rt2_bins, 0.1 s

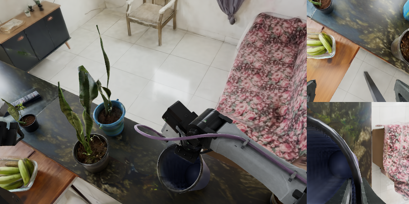R 279 -95 231, 37 0 -93, 81 -49 33, 9. L 277 479 296, 46 -3 -89, 1 -100 4, 90. Camera -111 -2 894, 66 3 -75, 2 -100 -2

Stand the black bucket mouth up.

0 128 128 124 136 136 127 255 128 128 128 128 128 128 0
